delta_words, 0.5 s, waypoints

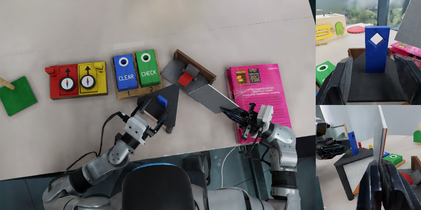R 174 765 168, -88 -11 46, 44 19 88, 3. L 2 771 177, 61 0 79, 79 -1 -61, 49. Camera 921, 0 97 23, 100 0 0

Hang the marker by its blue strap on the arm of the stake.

R right 1 down 1 tipleft 1 close 3 L right 8 down 10 away 10 tipaway 0 open 1
